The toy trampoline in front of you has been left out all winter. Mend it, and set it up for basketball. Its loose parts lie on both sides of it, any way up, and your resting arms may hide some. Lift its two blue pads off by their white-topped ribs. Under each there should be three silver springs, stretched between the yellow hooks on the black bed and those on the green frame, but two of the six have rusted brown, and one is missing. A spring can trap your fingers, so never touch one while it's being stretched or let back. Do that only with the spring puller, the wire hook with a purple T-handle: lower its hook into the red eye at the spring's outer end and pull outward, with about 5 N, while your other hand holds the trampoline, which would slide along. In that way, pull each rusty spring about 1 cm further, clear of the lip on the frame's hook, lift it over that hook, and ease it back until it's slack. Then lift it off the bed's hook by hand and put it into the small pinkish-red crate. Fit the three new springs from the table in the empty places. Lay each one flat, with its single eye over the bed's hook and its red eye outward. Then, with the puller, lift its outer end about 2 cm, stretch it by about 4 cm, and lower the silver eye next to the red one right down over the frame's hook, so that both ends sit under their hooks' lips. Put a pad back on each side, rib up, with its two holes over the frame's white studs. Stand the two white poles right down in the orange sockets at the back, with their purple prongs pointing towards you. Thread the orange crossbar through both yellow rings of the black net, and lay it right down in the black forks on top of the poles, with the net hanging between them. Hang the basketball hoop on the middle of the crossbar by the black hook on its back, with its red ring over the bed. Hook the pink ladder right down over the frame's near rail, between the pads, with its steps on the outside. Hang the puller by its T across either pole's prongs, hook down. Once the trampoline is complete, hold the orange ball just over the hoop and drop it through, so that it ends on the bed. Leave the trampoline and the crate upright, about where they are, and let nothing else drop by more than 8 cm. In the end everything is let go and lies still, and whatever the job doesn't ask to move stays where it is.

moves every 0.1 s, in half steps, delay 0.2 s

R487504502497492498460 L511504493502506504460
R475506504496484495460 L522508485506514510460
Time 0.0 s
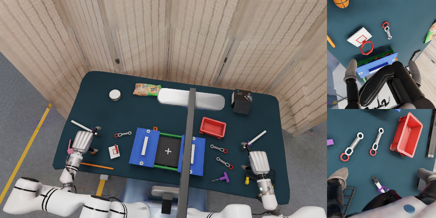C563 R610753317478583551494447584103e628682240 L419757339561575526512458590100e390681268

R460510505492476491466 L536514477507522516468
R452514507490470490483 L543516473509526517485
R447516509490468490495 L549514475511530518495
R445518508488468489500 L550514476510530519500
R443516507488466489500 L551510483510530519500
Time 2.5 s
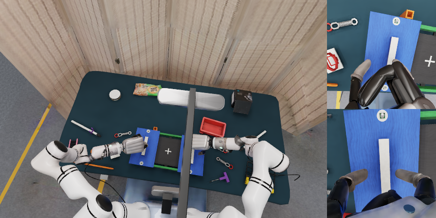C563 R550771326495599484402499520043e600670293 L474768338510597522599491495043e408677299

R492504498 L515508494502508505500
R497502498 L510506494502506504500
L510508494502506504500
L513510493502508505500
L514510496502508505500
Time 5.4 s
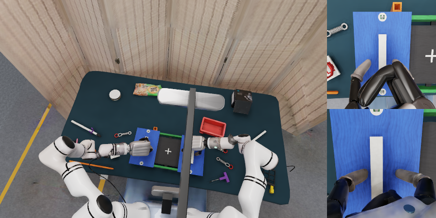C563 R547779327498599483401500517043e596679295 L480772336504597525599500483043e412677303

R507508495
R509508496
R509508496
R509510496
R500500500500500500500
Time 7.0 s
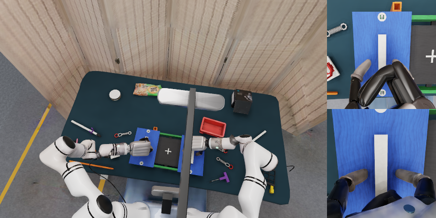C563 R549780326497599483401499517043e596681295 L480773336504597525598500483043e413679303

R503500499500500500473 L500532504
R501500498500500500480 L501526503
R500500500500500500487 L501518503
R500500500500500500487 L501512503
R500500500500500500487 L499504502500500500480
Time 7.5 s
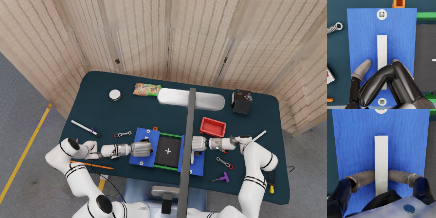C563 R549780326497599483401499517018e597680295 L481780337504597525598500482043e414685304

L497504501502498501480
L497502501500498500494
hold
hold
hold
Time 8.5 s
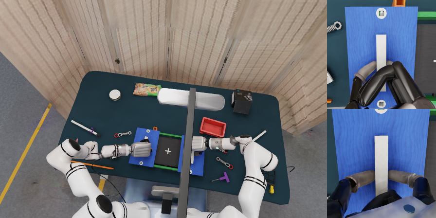C563 R549780326497599483401499517018e597680295 L481781337504597526599500483017e414686304

L500500500500500500487
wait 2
R500482500 L500482500
R500466500 L500464500
R501456503 L501454503
R501456503 L501456503
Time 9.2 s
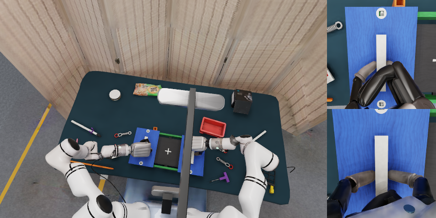C563 R549777326497599483401499517018e597678295 L480778337504597525599500483017e414684303

R501472503 L501474503
R501490503 L501490503
hold
hold
hold
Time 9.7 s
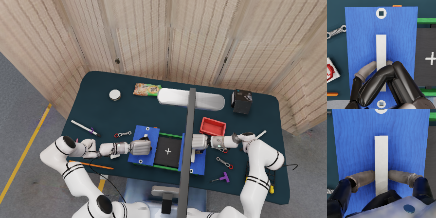C563 R549771326497599484402500517018e599671293 L480772338504596526599500484017e412677302

R495496509504508500490 L492494507500492500490
R491492516507516499490 L483488513501482498490
R486484524513526501490 L470484524501472498490
R486480529520530502490 L463484529500464500490
R487478532518532505490 L456484537502462501490
R488476537518534505490 L453486538501460498490
R490474542517536507490 L448492544501460498490
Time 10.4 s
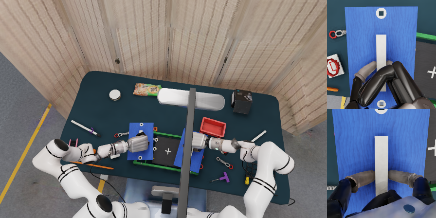C563 R545768331494600498407495535018e604668289 L474768344498596528600500507017e407676298

R489472544513536510490 L447498546499462497490
R495484529505522507490 L466500527498478499490
R492484530504520509490 L468504528498480499490
R493480544509524508490 L459506541501474498490
R490480538506524510490 L460506539501476498490
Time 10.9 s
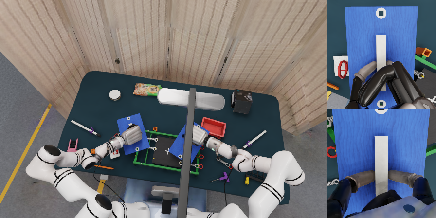C563 R544763341492599513417486555017e612671282 L463767354491596527594499534017e403677294

R492484539503522511490 L461510536500476500490
R493482549503524511490 L457514544500474500490
R494478552506524510490 L458516543499474497490
R491480552503524511490 L458516543501476498490
R492482555500524512490 L456520546498474499490
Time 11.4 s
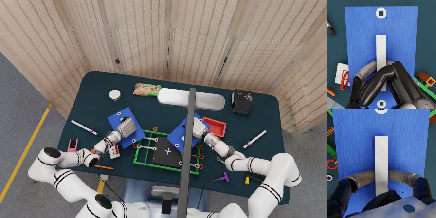C563 R543758353489597521432477570017e611676283 L451769365486596525584498554017e402681293

R493482558503524511490 L456520546498476499490
R494488559501524510490 L460520546501476498490
R491494557497526510490 L457524547500472500490
R494492552498522508490 L464524539498476499490
R489500549494524510490 L466524540499474497490
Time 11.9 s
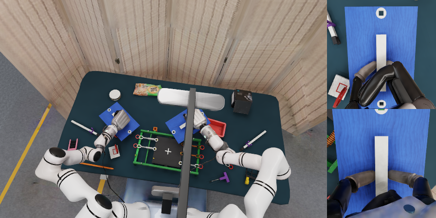C563 R542756367486596523450473583017e605678289 L439774377480596521569498573017e405687295

R491510552492528509490 L459528544498470499490
R488506537493522508490 L472524533498476499490
R487516532491522508490 L476524530498476499490
R486528541486530508490 L469530535498468499490
R479542537484532507490 L467534534498462499490
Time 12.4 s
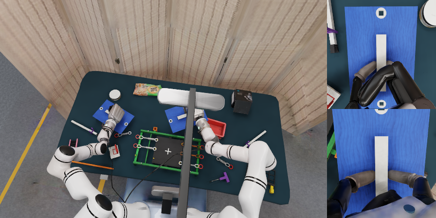C563 R541759379484597519474477594017e591680297 L428781387476596514547499588017e413695300

R475548525482530508490 L475534527498462499490
R473558515478530506490 L483534522498464499490
R473560512479532504490 L486532520498466499490
R472568505481526505490 L493536512498472499490
R475570500484522505490 L499540506498480499490
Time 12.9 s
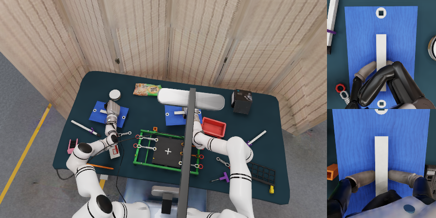C563 R537771385484598509500491600017e575686302 L421788394472596505519501598017e425703304

R482568499489514503490 L503542502498490499490
R483564497494506503490 L505534498
R493544496 L505522498
R495534497 L503512499
R498534499 L502508501
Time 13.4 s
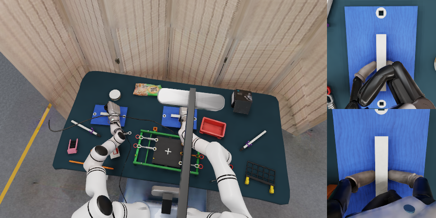C563 R533786386483598502511500599017e561697301 L420796394473596501509501600017e436712304

R498534496 L501506498
R498528496 L503504499
R501520498
R501518498
R499516497
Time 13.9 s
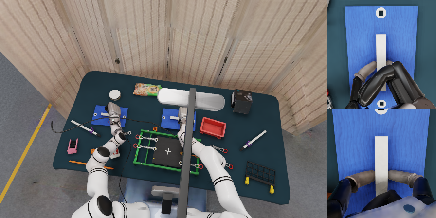C563 R533793386483598503511499599017e557704298 L420797394473596501509501600017e438713303

R499516497
R498514499
R498512499
R497512498
R497508498
